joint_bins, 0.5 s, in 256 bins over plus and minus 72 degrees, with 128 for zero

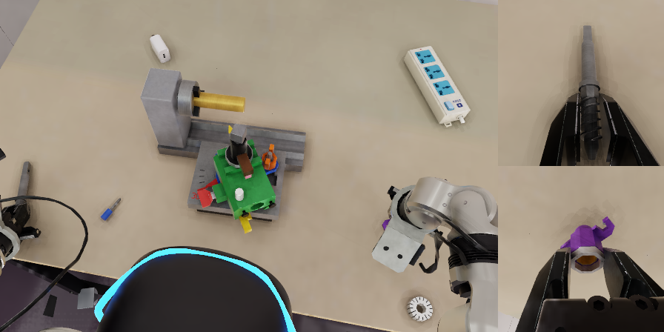R joints -71 -57 57 37 -44 -60 58, 345 -219 62, 23 -9 -97, 29 96 -2, 28. L joints 16 44 31 7 -48 29 -11, 195 437 15, 75 32 -58, 42 -90 5, 16. Camera 46 -38 710, 44 13 -89, 28 -96 0

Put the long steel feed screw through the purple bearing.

128 128 128 128 128 128 128 0 129 128 127 128 128 127 128 0
